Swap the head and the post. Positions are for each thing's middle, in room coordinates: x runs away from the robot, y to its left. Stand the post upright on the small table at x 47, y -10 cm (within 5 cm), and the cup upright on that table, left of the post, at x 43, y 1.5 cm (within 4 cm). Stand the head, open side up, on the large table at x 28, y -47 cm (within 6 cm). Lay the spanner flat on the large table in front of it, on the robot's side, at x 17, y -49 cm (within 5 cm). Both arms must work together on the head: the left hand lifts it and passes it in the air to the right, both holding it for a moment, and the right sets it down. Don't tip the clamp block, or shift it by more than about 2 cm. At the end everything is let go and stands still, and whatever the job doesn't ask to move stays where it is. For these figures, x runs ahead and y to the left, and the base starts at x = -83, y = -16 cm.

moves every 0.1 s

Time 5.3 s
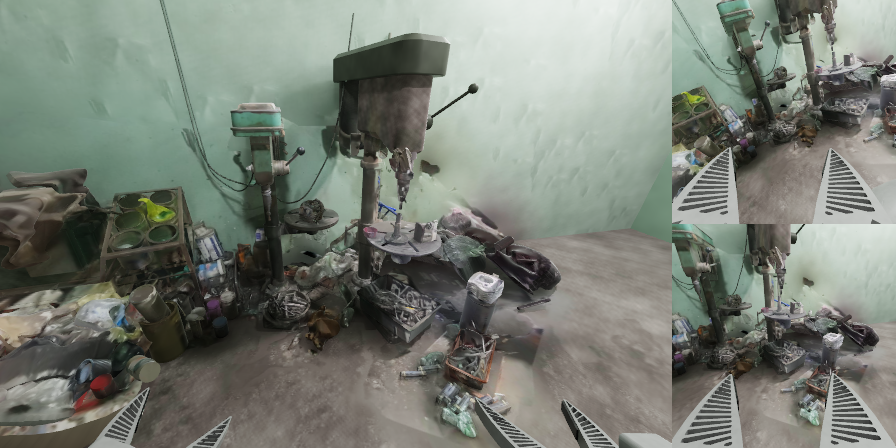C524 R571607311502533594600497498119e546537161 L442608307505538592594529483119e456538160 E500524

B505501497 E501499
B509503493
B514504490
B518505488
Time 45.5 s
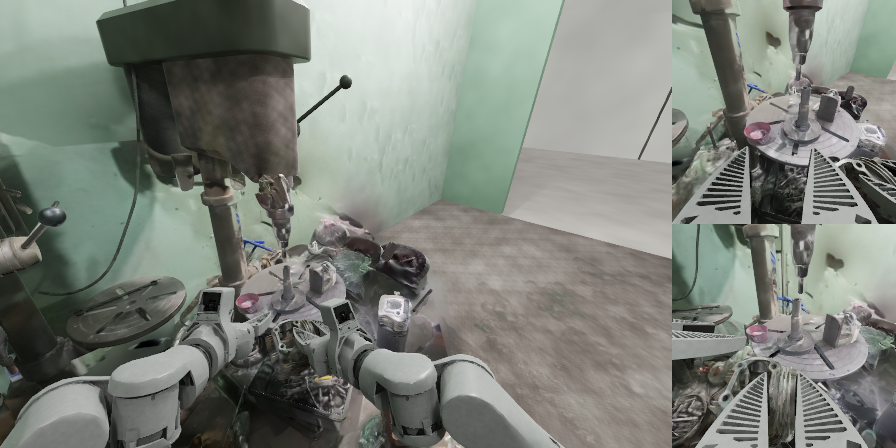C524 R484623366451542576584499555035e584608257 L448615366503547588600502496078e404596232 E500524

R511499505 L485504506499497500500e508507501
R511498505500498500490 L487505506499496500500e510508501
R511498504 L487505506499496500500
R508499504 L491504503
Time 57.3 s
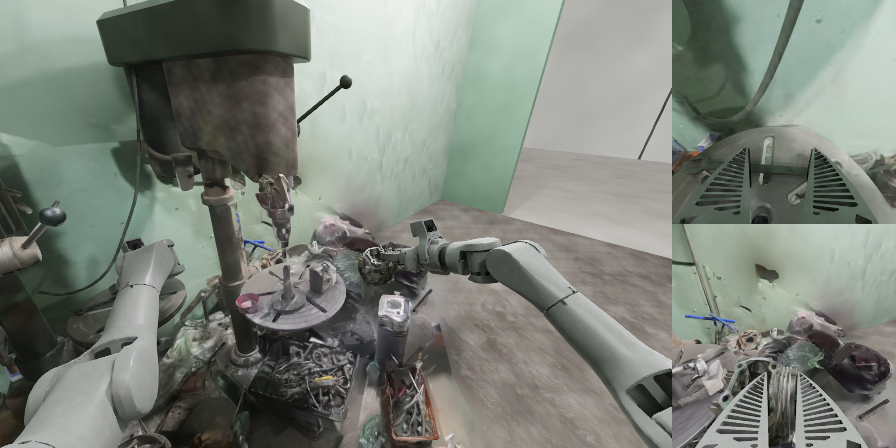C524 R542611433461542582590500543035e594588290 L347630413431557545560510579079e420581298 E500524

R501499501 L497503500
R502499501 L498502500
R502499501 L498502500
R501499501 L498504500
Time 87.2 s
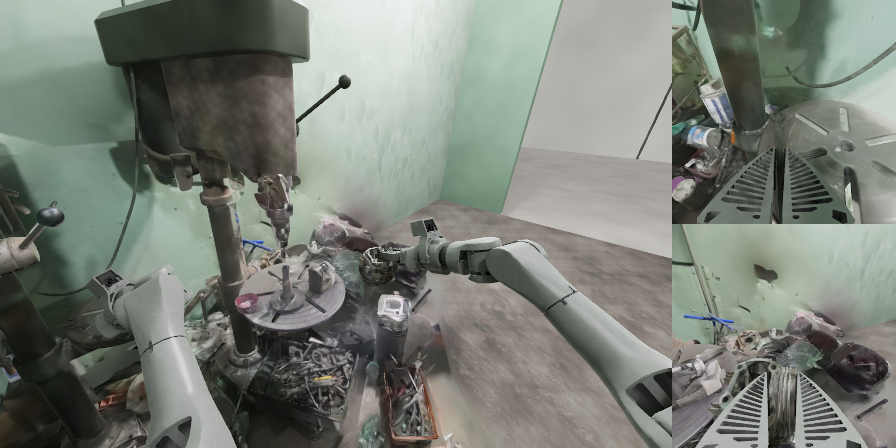C524 R543611434461542582590499543035e594588290 L357629373422556528535502594010e451603280 E500524

L513491503500511500500
L509493500500509500500
L509495499500510500500
L513493501501513500500
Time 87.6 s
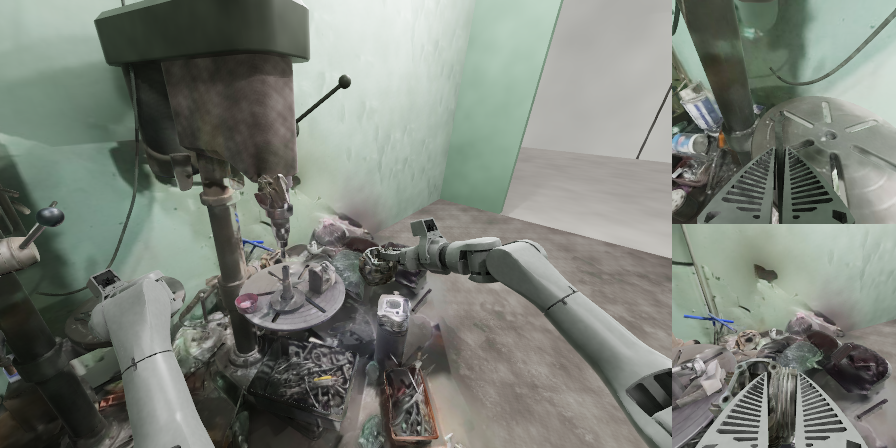C524 R543611434461542582590499543035e594588290 L360627372428556540549501587010e449606274 E500524

L512494499500512501500
L512495499500513501500e479509475
L514494500500515500500e475508473
L509493497500512501500
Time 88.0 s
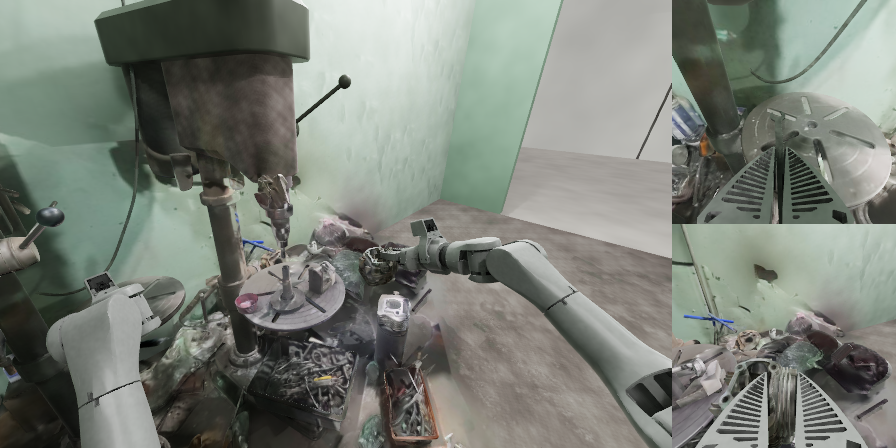C524 R543611434461542582590499543035e594588290 L365625371436556553564501577010e442609264 E500524

L511493498500512501500
L513494499500514501500
L510495498500513501500
L510496497500510501500
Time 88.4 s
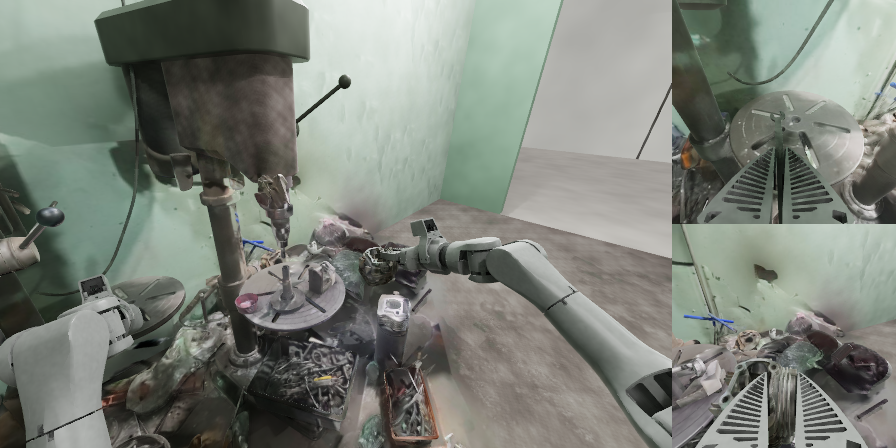C524 R543611434461542582590499543035e594588290 L369624370447556563577501564010e435610256 E500524

L513496497500509501500
L515496497500509500500
L514496496500509500500
L510497497500507501500
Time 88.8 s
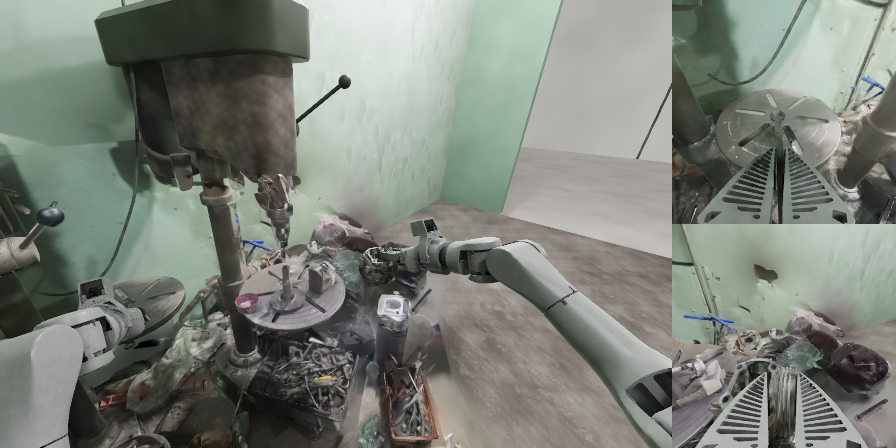C524 R543611434461542582590499543035e594588290 L374623369455556570584500554010e429609249 E500524

L507498495499505501500
L512497496500505500500
L509497494500505501500
L513498495500506501500
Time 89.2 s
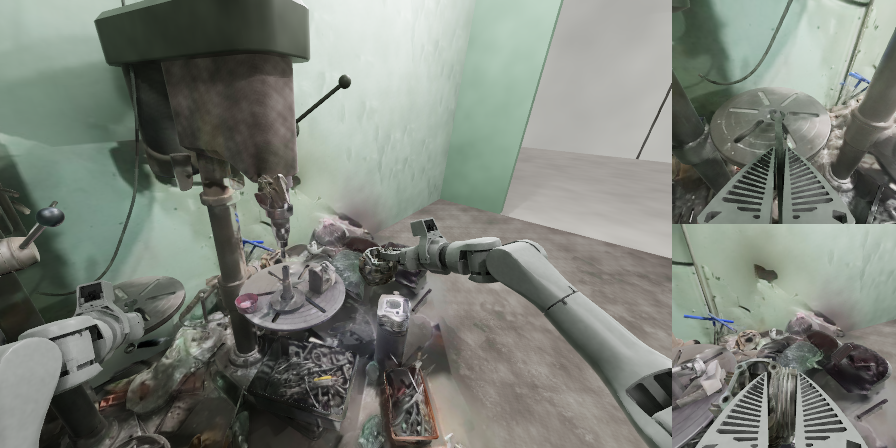C524 R543611434461542582590499543035e594588290 L378622367460556573588501547010e424608243 E500524

L515498496500506501500
L515498497500506500500
L514498498500506500500e487494486
L511498496500505501500
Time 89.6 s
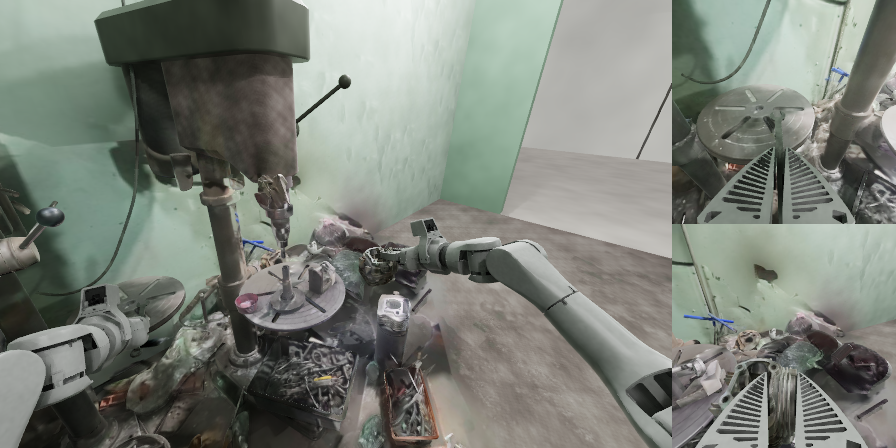C524 R543611434461542582590499543035e594588290 L383622366467557575592500540010e421607238 E500524

L510497496500504501500
L514497497501505500500
L516497497501506500500e483490482
L515497496501506500500e479487481
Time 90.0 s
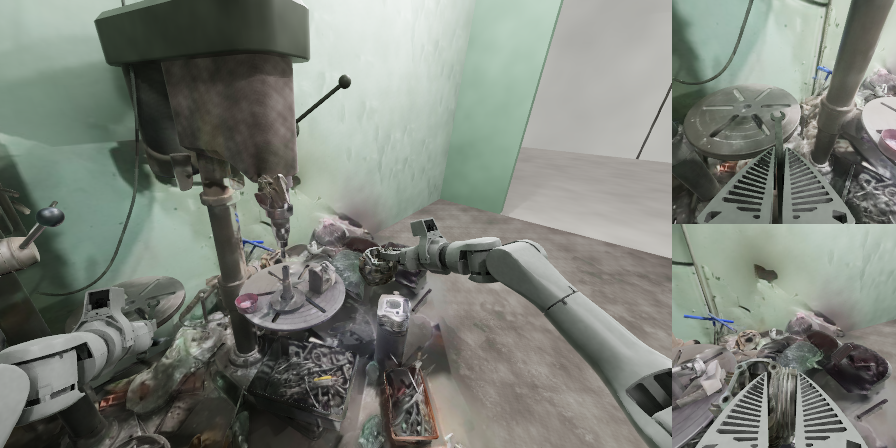C524 R543611433461542582590499543035e594588290 L389622364473556578595500532010e417604232 E500524

L509498495500505501500
L511498496500505501500
L510496499501504501500
L510496499501504500500e482486488
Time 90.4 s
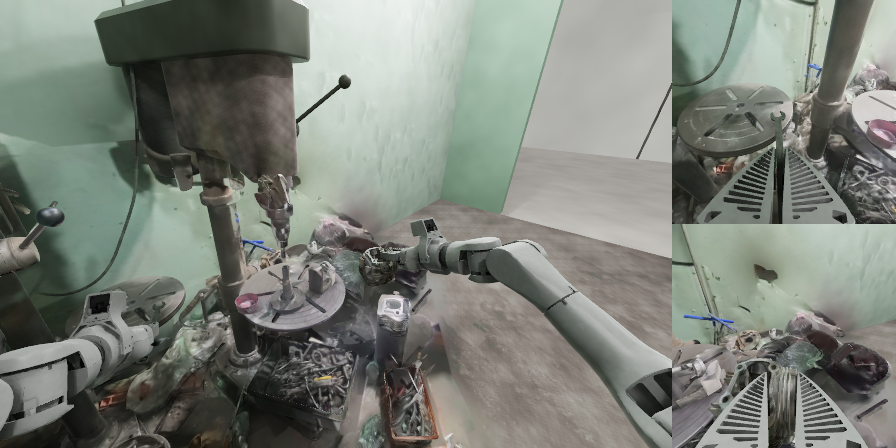C524 R543611433461542582590499543035e594588290 L393622362478556580596501526010e413601227 E500524

L514497498501505500500e478482486
L510499495500505501500
L513499495500505501500
L515497497500506500500
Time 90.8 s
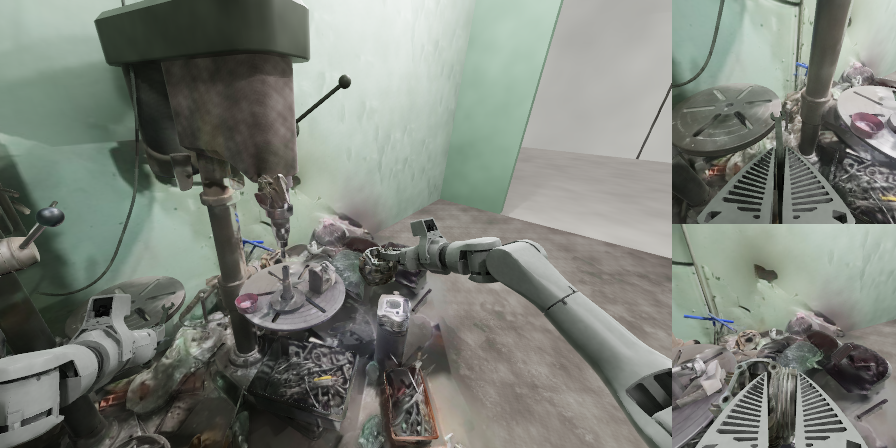C524 R542611433461542582590499543035e594588290 L397622361483556581598501520010e407595221 E500524

L516497498500506500500e480480489
L516497497501506500500e478476487
L507499497
L509500497500503500500
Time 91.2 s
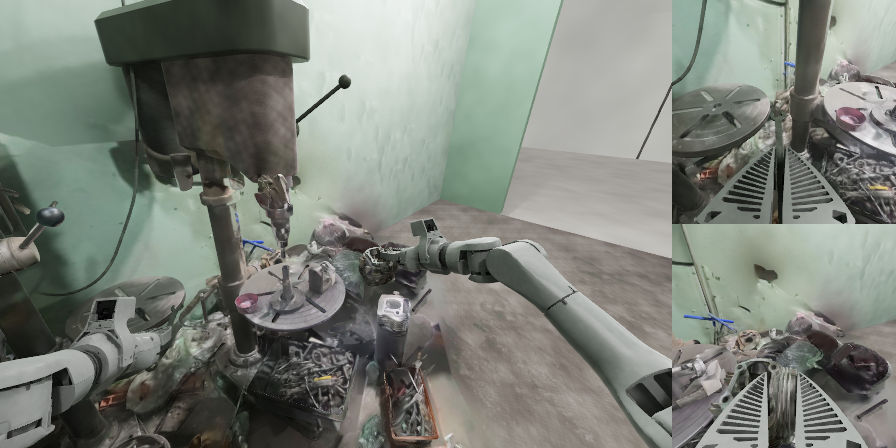C524 R542611433461542582590499543035e594588290 L401621359488556582599501514010e401590218 E500524

L514497498500505500500
L517496498501506500500e486483493
L516497497501506500500e486481492
L516498496500506500500
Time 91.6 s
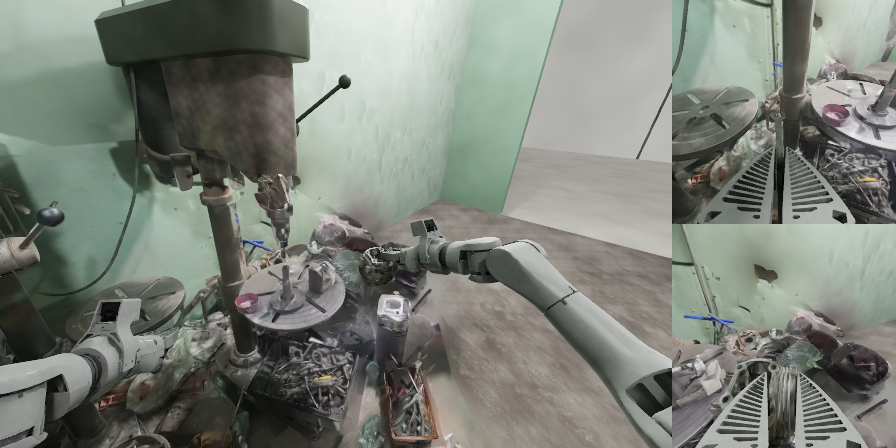C524 R542611433461542582590499543035e594588290 L407621358494556583600502506010e398584215 E500524

L517498496500506500500
L517497497501506500500
L509497499501503500500
L509498500500503500500
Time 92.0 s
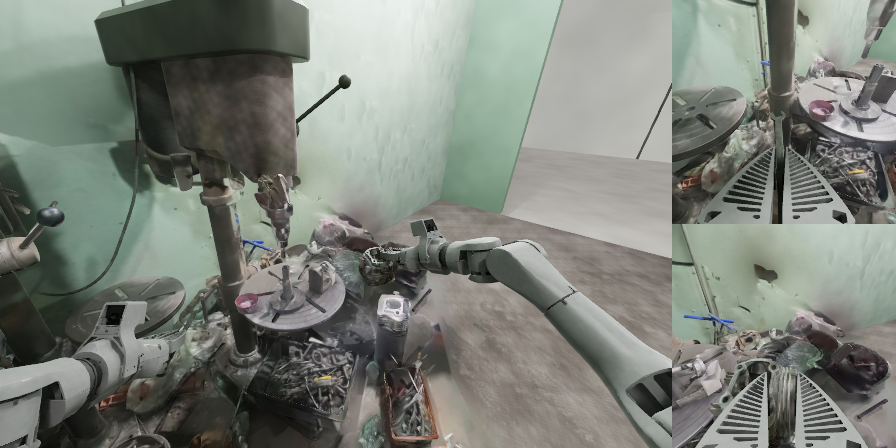C524 R542611433461542582590499543035e594588290 L411621357499556583600501500010e397582213 E500524

L514497500500504500500e493491500
L518498500501505499500e493490499
L516498500501505500500
L518499499500505500500
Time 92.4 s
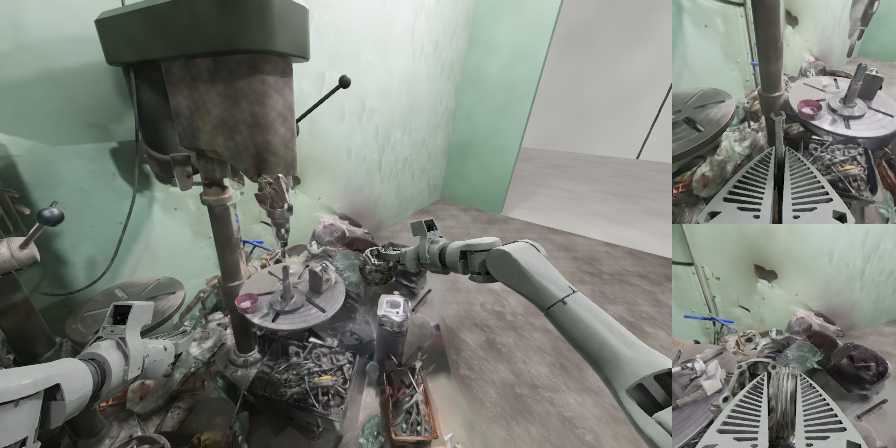C524 R542611433461542582590499543035e594588290 L415621357504556583600501494010e394579213 E500524

L518498499500506500500
L519499499500506500500
L512499500501503500500
L513499502501503499500
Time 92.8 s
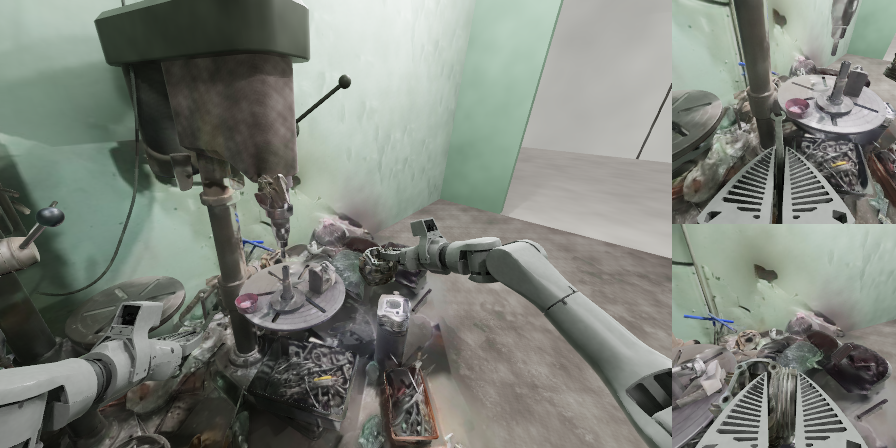C524 R542611433461542582590499543035e594588290 L421621356509556582599501488010e393578214 E500524

L516499502501504499500
L517499503501504500500
L517499504500504500500
L518497504501504500500
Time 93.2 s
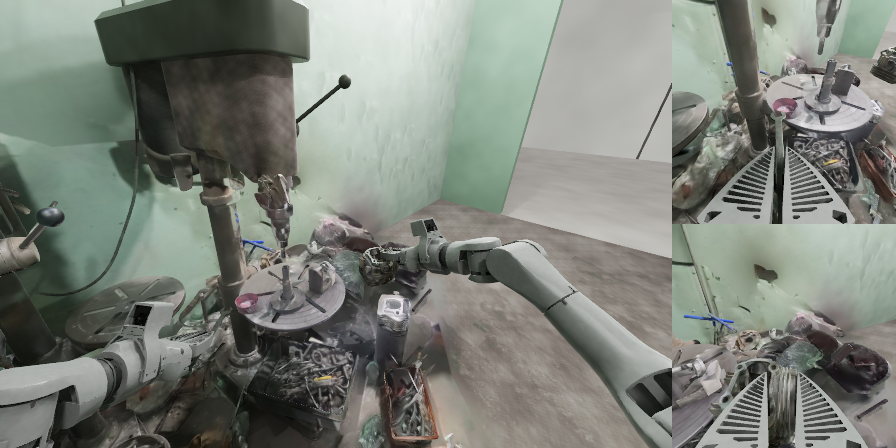C524 R542611433461542582590499543035e594588290 L426621357514556581599501483010e392577215 E500524

L517498504501504500500
L517498504501504500500
L515497504501503500500
L515497505501503500500
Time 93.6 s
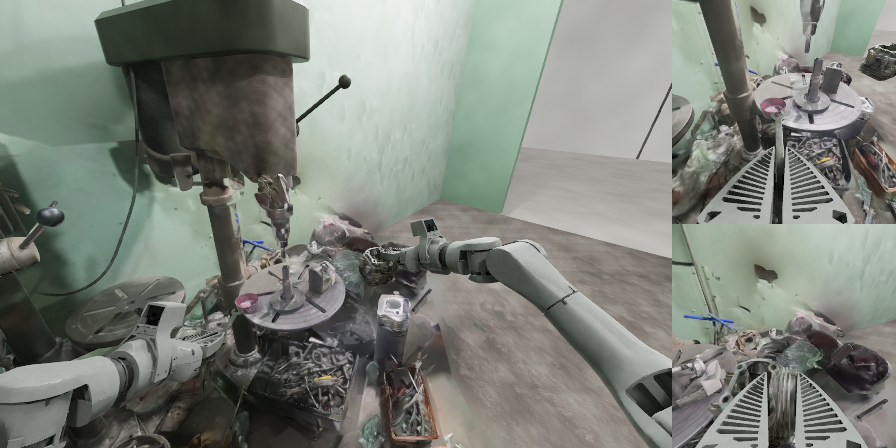C524 R542611433461542582590499543035e594588290 L432622357517557581598501478010e391577218 E500524

L516497505501504500500
L516497505501504500500
L516497505501503499500
L516497505501503499500
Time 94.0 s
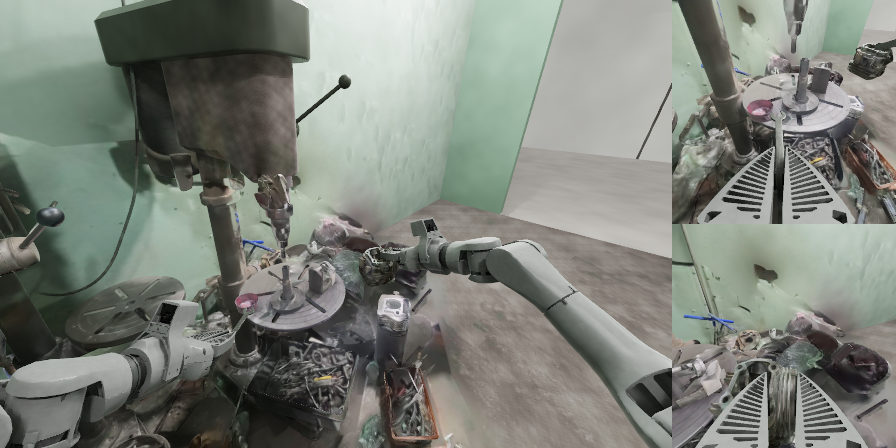C524 R542611433461542582590499543035e594588290 L438622359521557580596501474010e391578221 E500524

L516498505501504500500
L516498505501504500500
L515497505501503500500
L515497505501503500500
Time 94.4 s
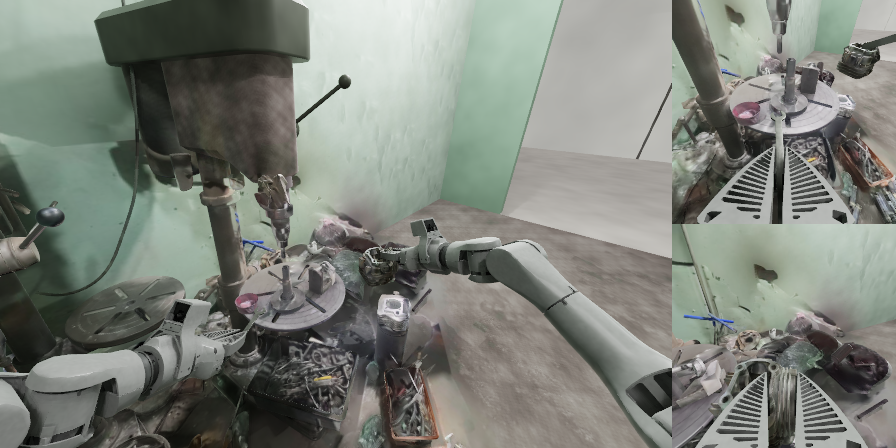C524 R542611433461542582590499543035e594588290 L444623360525557579595501469010e390578224 E500524

L515497505501503500500
L515498505501503500500
L514498505501503500500
L514498506501503500500
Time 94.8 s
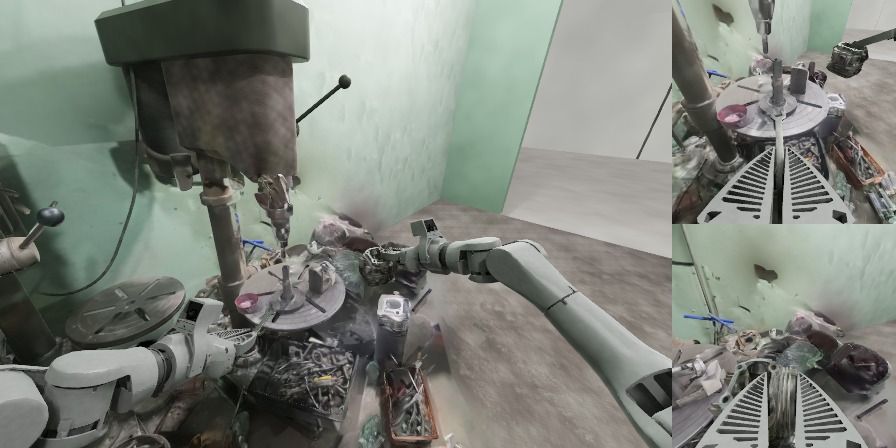C524 R542611433461542582590499543035e594588290 L449623361529557577593501465010e389578228 E500524

L515498506501504500500
L515497506501504500500
L514497505501503500500e502505510
L514497505501503499500e502505510
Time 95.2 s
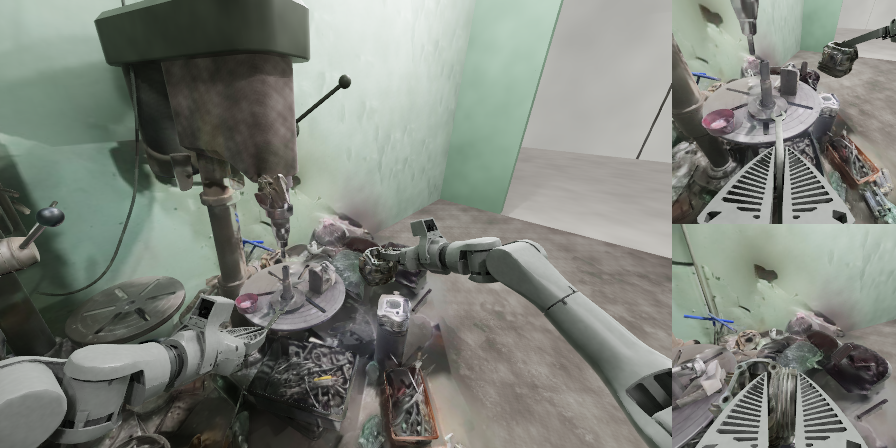C524 R542611433461542582590499543035e594588290 L454624362532556576592501460010e389579232 E500524

L516498504501503499500
L516498505501503500500
L515497506501503500500
L513497507501503500500
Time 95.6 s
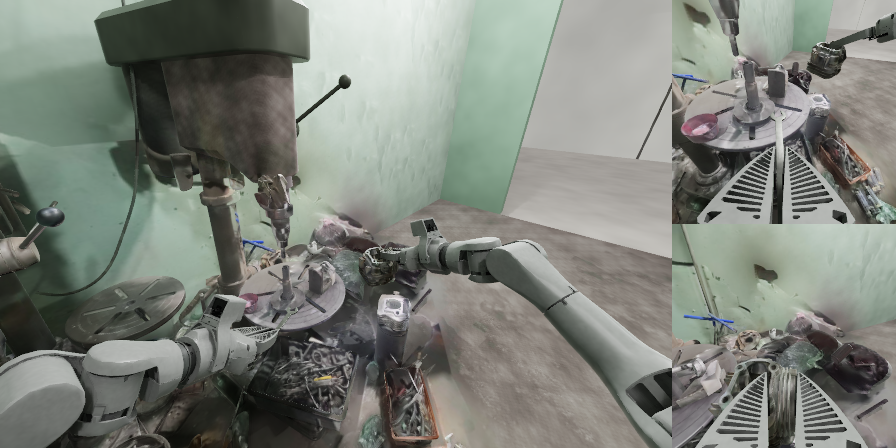C524 R542611433461542582590499543035e594588290 L461624363536556574590501456010e390580236 E500524

L514498506501503500500
L515498506501504500500
L513498505501503500500
L511497508501502500500
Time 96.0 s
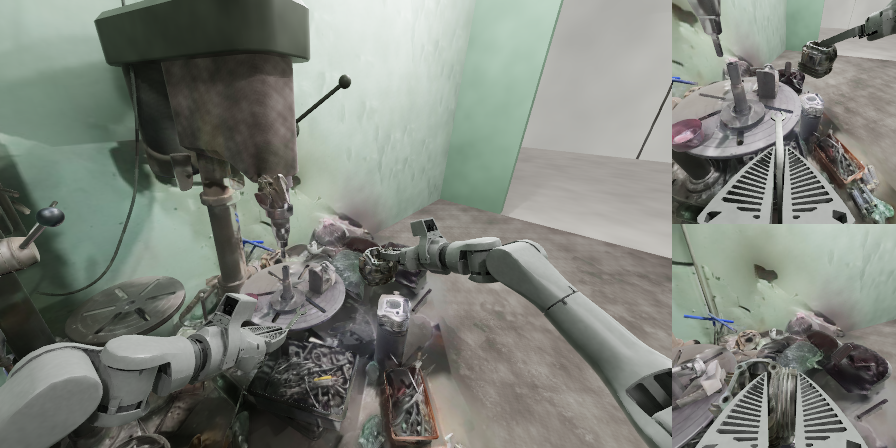C524 R542611433461542582590499543035e594588290 L466625365539556573588501452010e390580240 E500524

L512498510501502500500
L510498512
L510498513501502500500
L511498513
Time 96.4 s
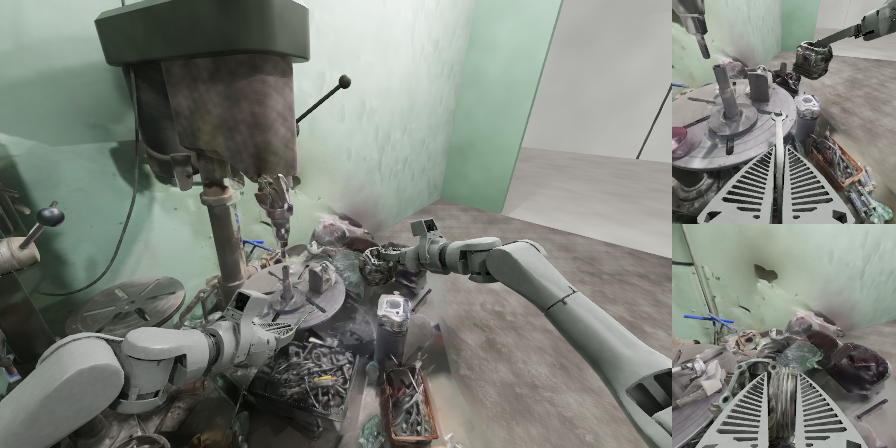C524 R542611433461542582590499543035e594588290 L470625368541556572587501450010e390581245 E500524

L512498512501502500500
L507497509
L505498511
L507501513
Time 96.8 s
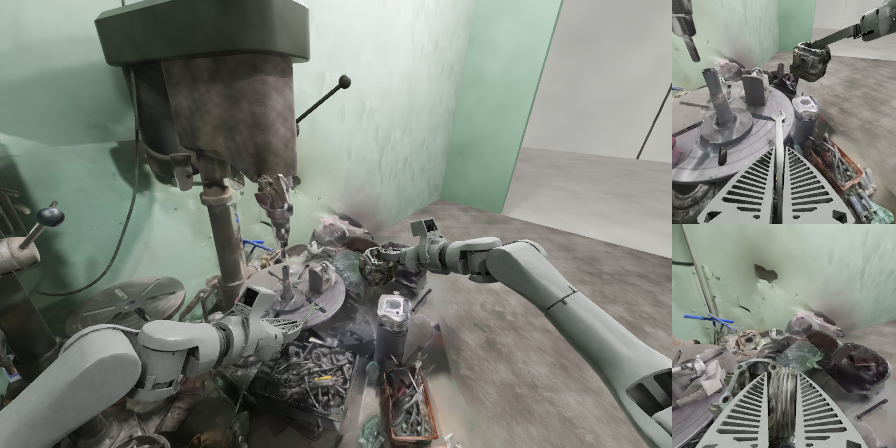C524 R542611433461542582590499543035e594588290 L473626371542556571586501448010e392582250 E500524

L506500516
L505498516
L506498516
L507499516
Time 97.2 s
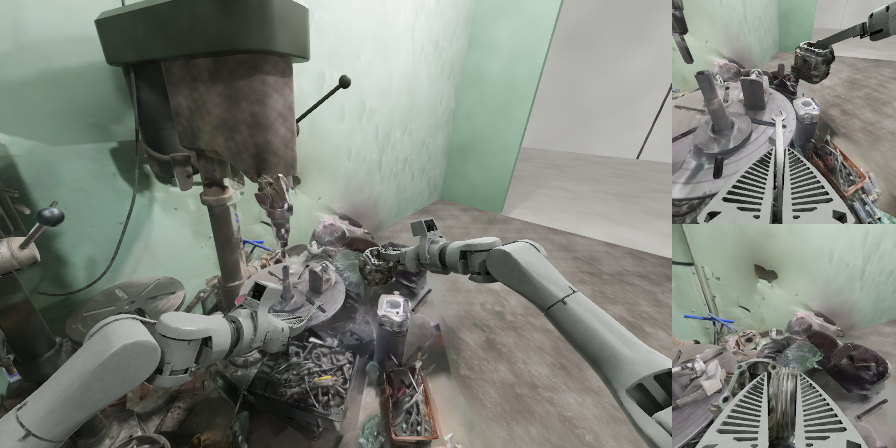C524 R542611434461542582590499543035e594588290 L475627377542556571586501448010e394584256 E500524

L505498513
L505498513
L506500514
L507500515
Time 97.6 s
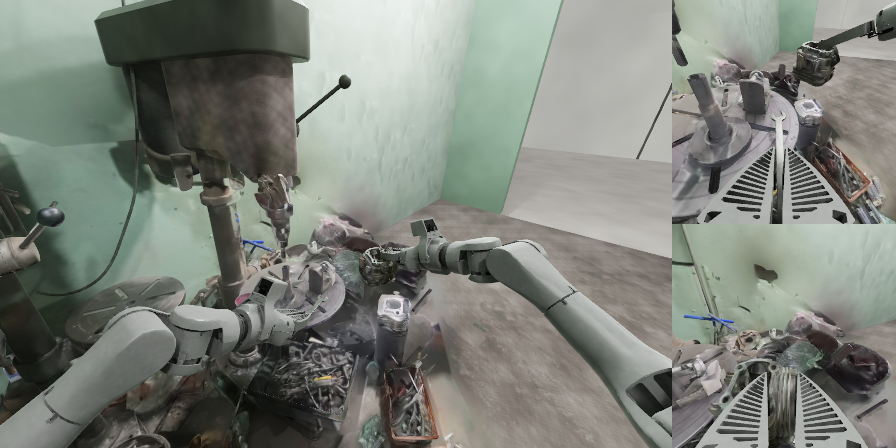C524 R542611434461542582590499543035e594588290 L477628382542556571586501449010e396585261 E500524

L506499516
L507498516
L507498516
L506497513
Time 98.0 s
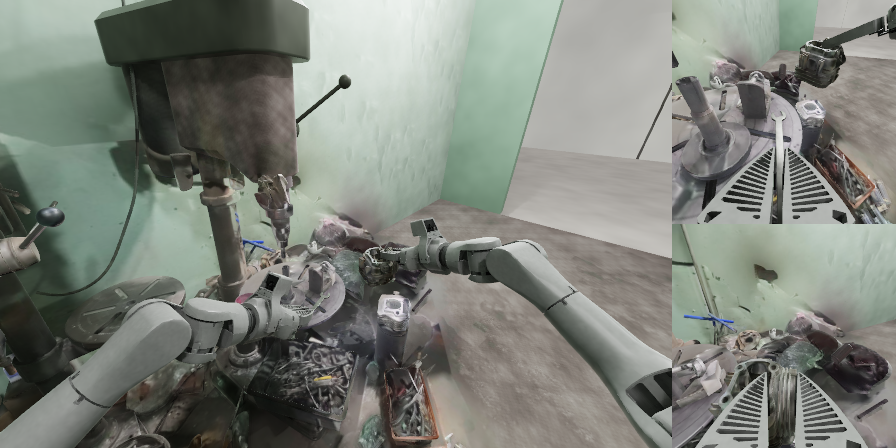C524 R542611434461542582590499543035e594588290 L479629387542556571586501449010e398585266 E500524

L506497513
L506499513
L506499512
L506498512
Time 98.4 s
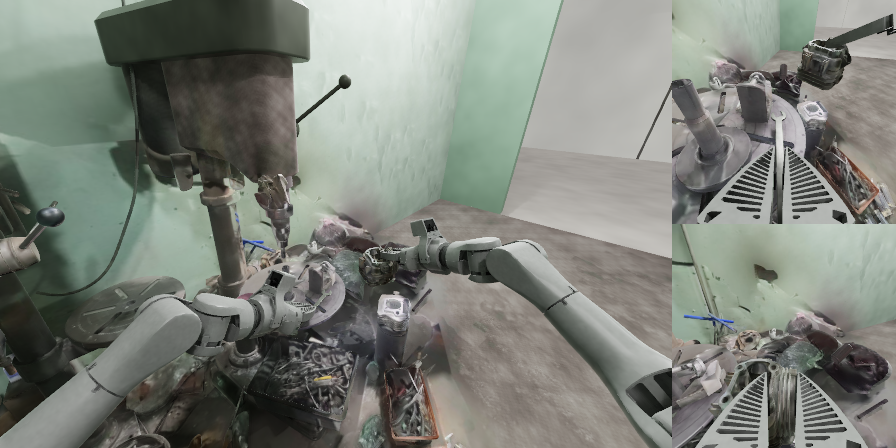C524 R542611434461542582590499543035e594588290 L480630391542556571586501449010e399585269 E500524

L506498511
L505498510
L505498509
L504497507
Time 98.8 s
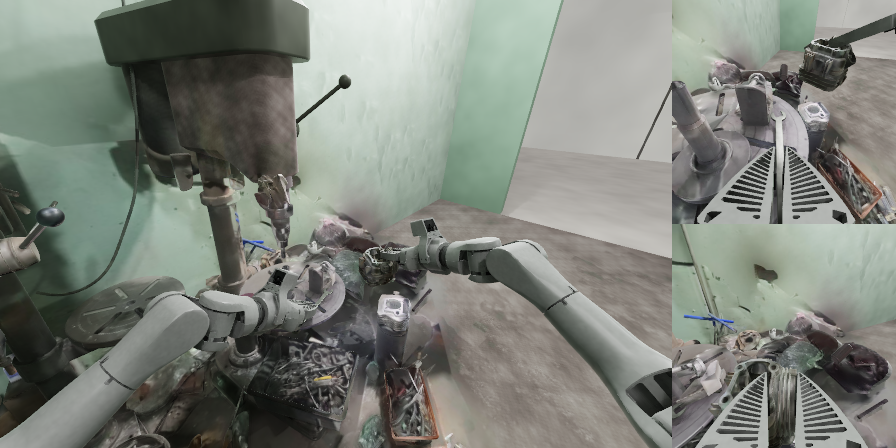C524 R542611434461542582590499543035e594588290 L481631394542556571586501449010e401585272 E500524

L504498506
L504500505
L504500505
L504500505
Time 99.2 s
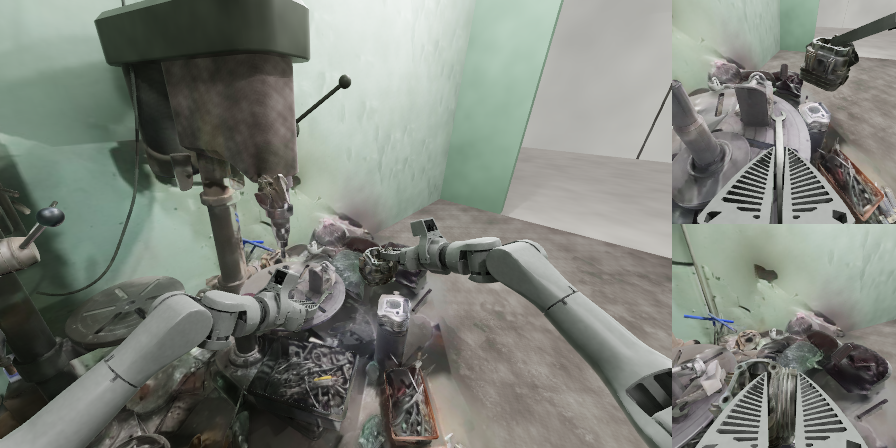C524 R542611434461542582590499543035e594588290 L481632396542556571586501449010e401586273 E500524

L504500505
L504500505
L503500505
L503499504
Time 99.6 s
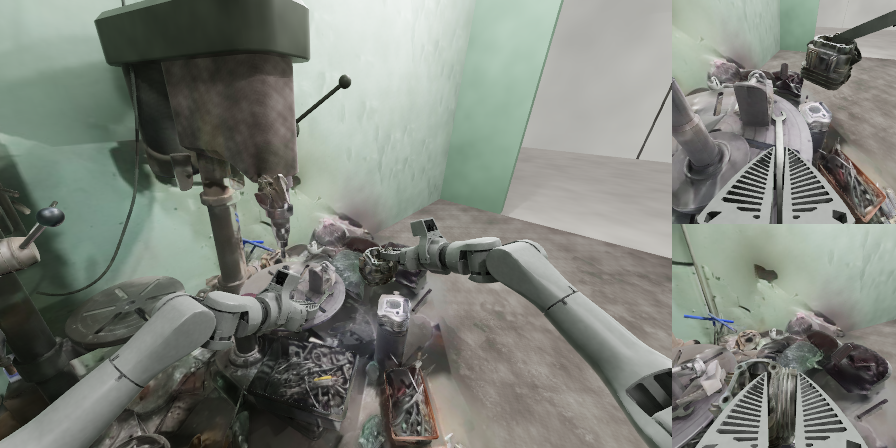C524 R542611434461542582590499543035e594588290 L481634397542556571586501449010e402586273 E500524

L503500504
L503501504
L503501503
L503501503
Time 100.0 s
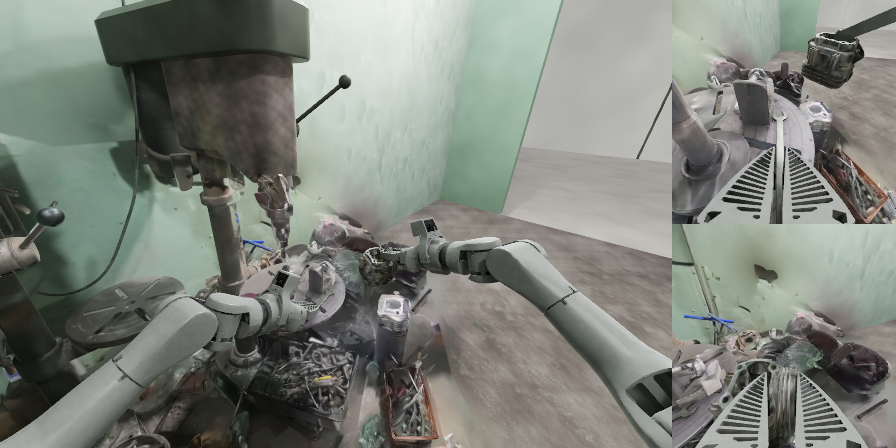C524 R542611434461542582590499543035e594588290 L481635398542556571586501449010e402586274 E500524

L503500503
L503500502
L503499501
L502499500
L502500500
L502500500
L502499500
L502499500
L502499500
L502500500
L502500500
L502500500
L502499500
L502499500
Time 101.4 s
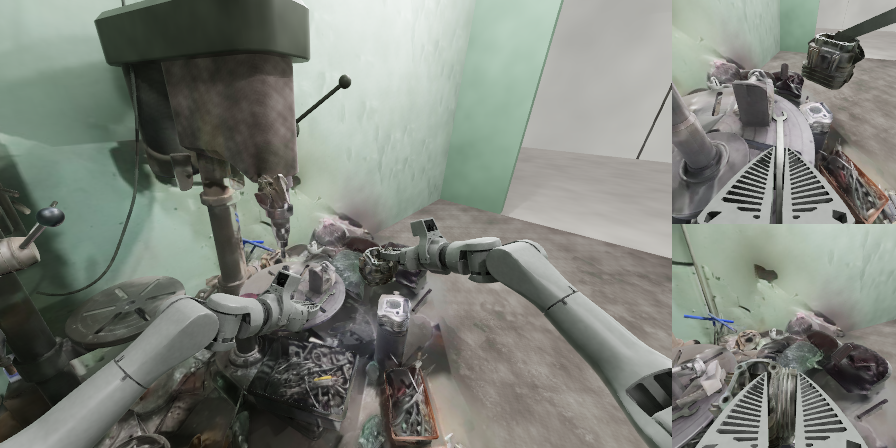C524 R542611434461542582590499543035e594588290 L482635398542556572586501449010e402586274 E500524

L502500500500501500516
L502500500500501500516
L500499501500501500510
L499499501
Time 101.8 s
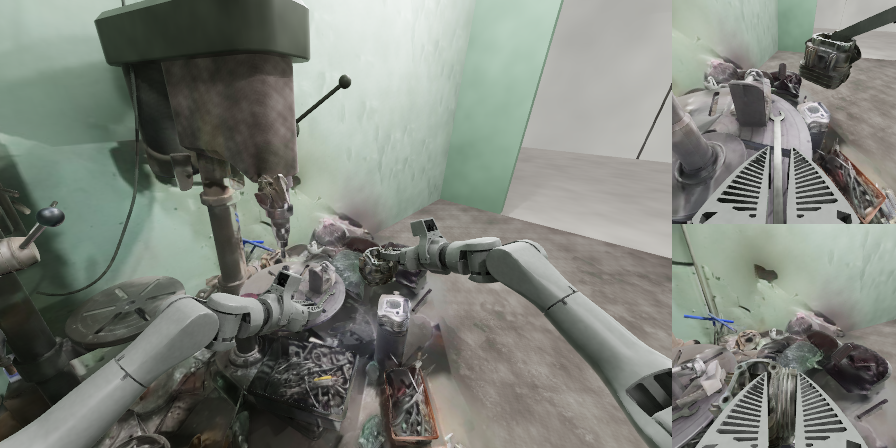C524 R542611434461542582590499543035e594588290 L482635398543556571585501448024e402586274 E500524

L499499502
hold
L498494498
L496489494501499500500
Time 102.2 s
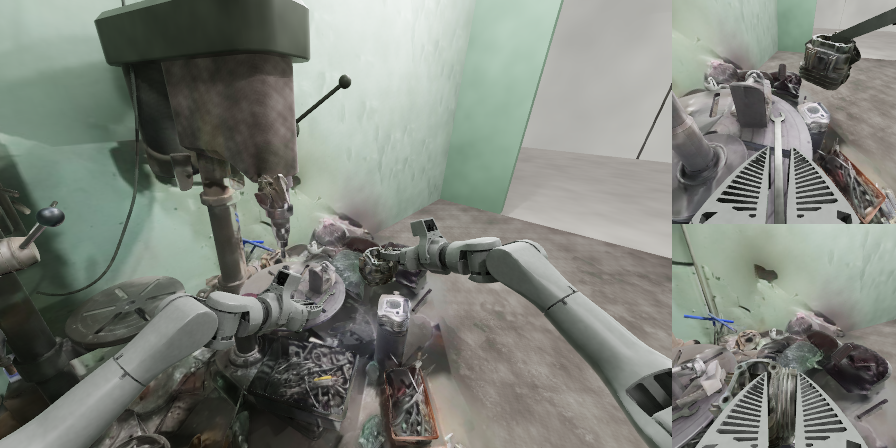C524 R542611434461542582590499543035e594588290 L482634398543555571585501448024e402585274 E500524

L494487492
L496492491
L495492492501498500536
L495491490502496499536
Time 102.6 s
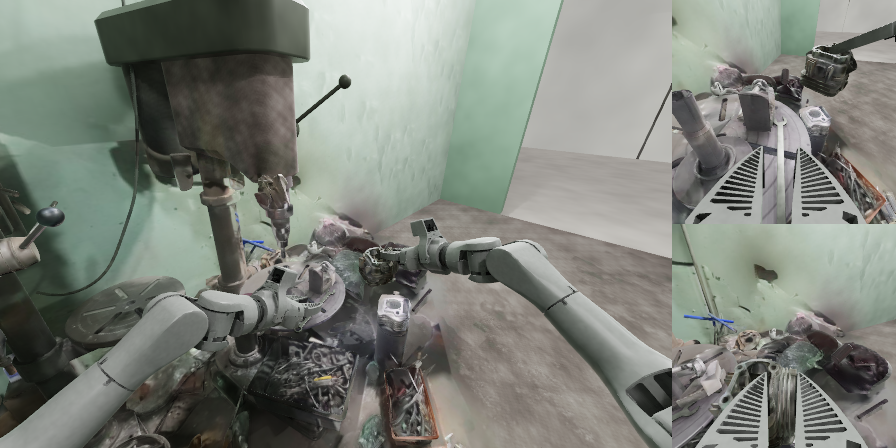C524 R542611434461542582590499543035e594588290 L480629395541554573587502450049e400586270 E500524

L496492488502496499519
L497493487502497499500
L498495491502498499500
L498495490503497498500
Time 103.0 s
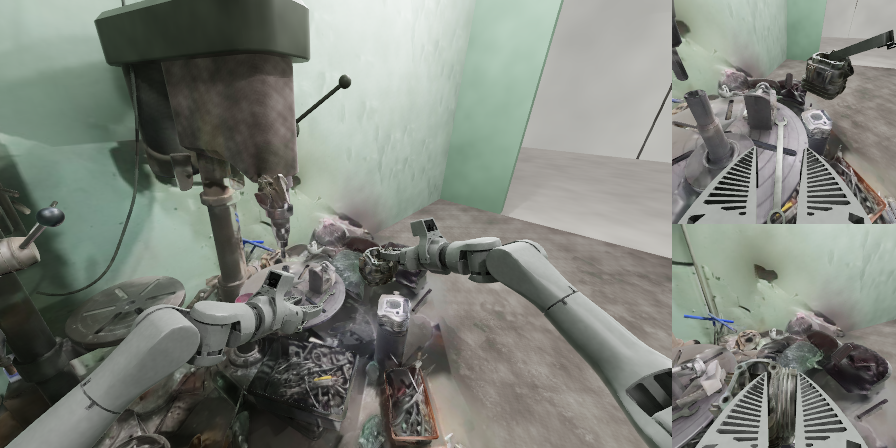C524 R542611434461542582590499543035e594588290 L479627391539551577589502454059e400588264 E500524

L496491490504495498500
L496492488504494498500
L496491488505494498500
L496492489504495498500
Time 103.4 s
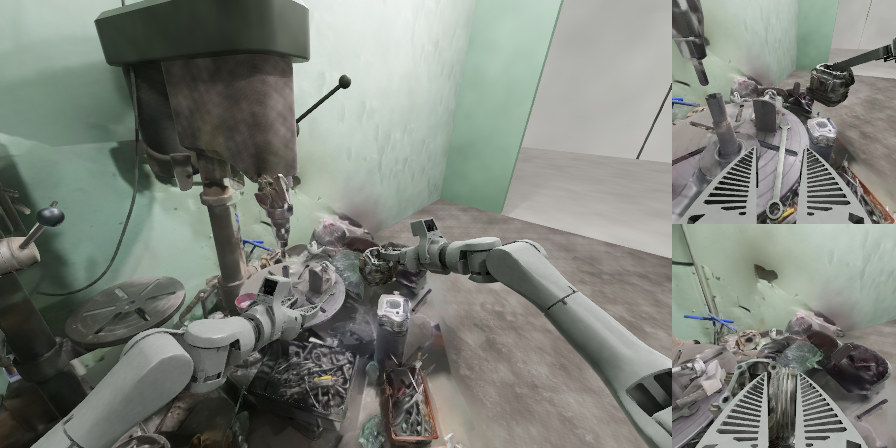C524 R542611434461542582590499543035e594588290 L478624387534546582592503460059e400591257 E500524

L495492489504494497500
L494490490505493497500
L494491489506493497500
L494491489506493498500
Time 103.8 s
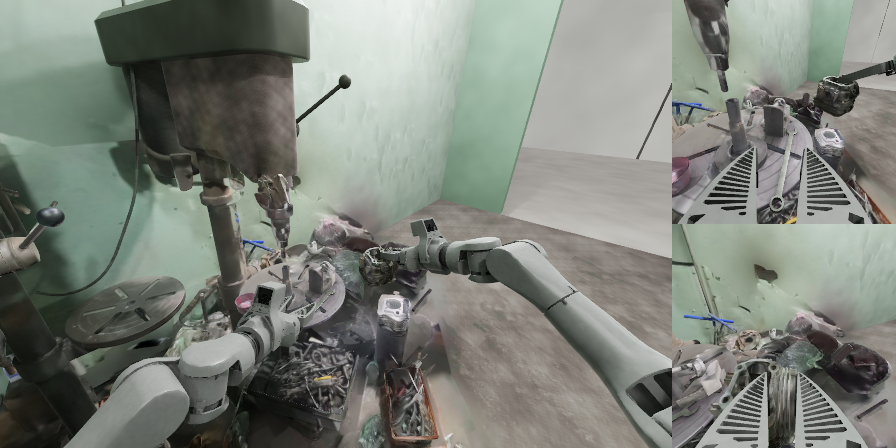C524 R542611434461542582590499543035e594588290 L476620383528538588595503469059e402594249 E500524

L498496492503496498500
L495496498502496498500
L489493503504494499500
L487491503505493498500
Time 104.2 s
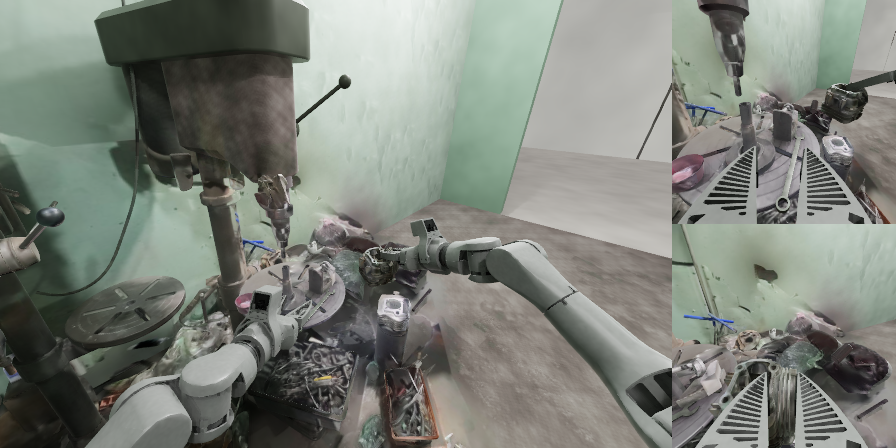C524 R542611433461542582590499543035e594588290 L473618382521533592597503477059e404596245 E500524

L492495501504495498500e508507491
L493498504503496499500e508506495
L493500506502497499500
L492498507502497499500
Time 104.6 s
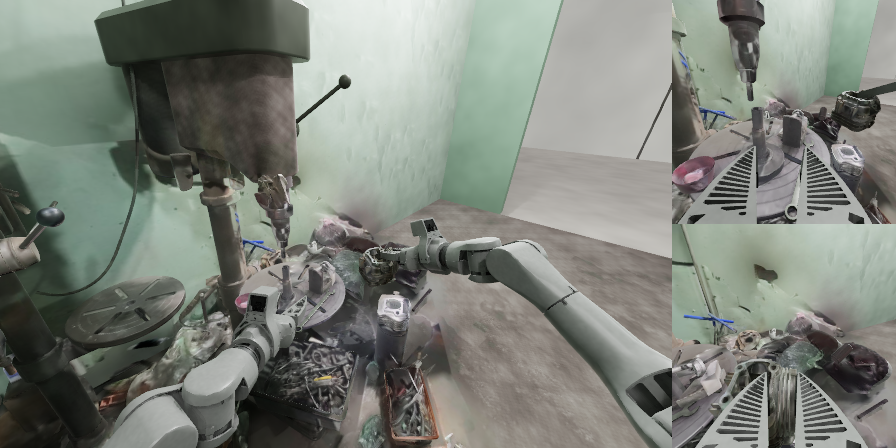C524 R542611433461542582590499543035e594588290 L470617383517529594598502482059e406597243 E500524

L492497507502496499500
L493497507502496500500
L493496507502497500500
L494496506
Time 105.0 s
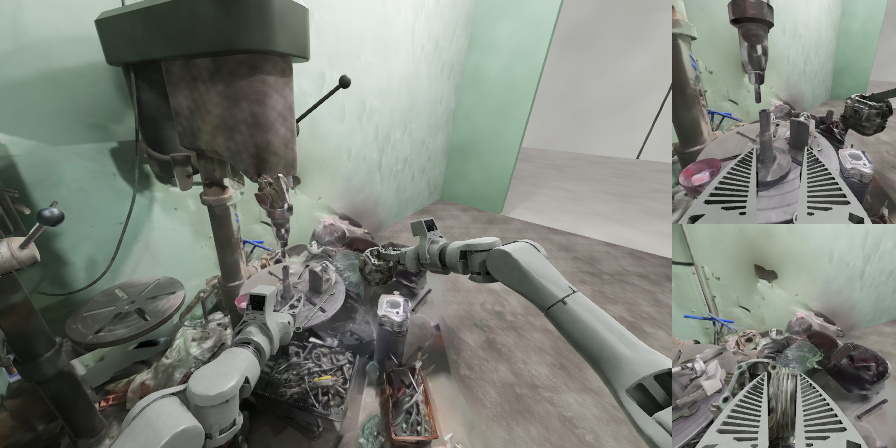C524 R542611433461542582590499543035e594588290 L468617385513527595599503486059e407599243 E500524

L494496506502498499500
L494495506502497499500
L495496505502497500500
L496497505
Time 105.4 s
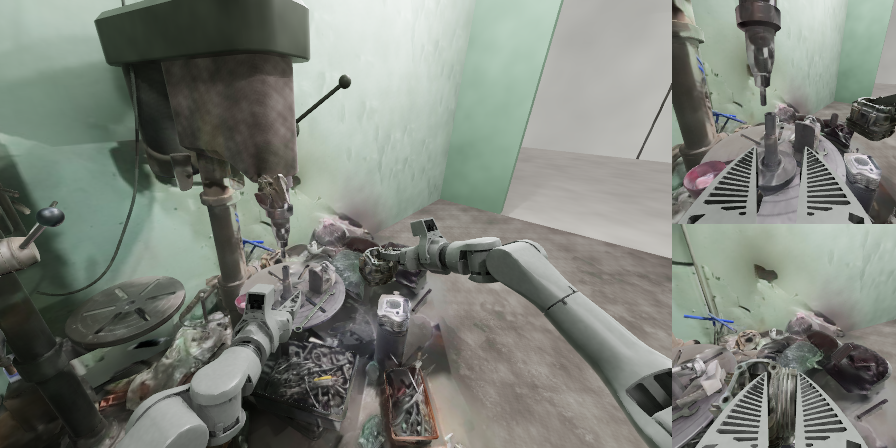C524 R542611433461542582590499543035e594588290 L466617387510525596599503489059e408599243 E500524

L495497505502498499500
L495496505
L496497504
L496497504501498500500
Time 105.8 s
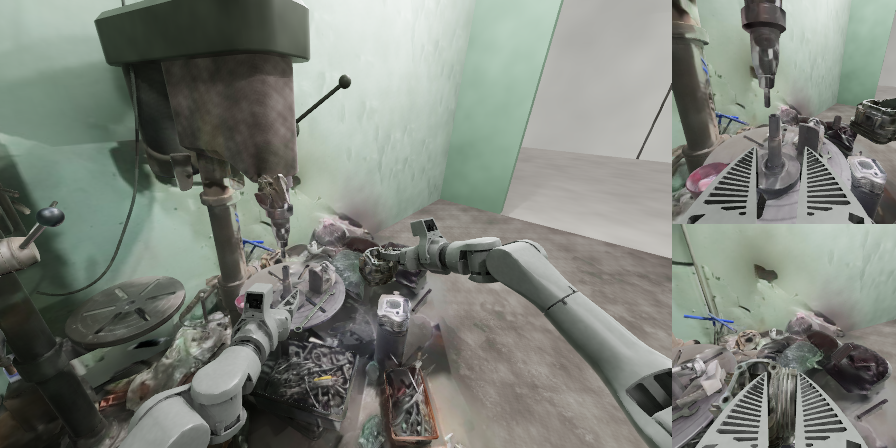C524 R542611433461542582590499543035e594588290 L464617388508524597600502491059e408600244 E500524

L495496504
L496497504502498500500
L495497505
L496497505502498499500
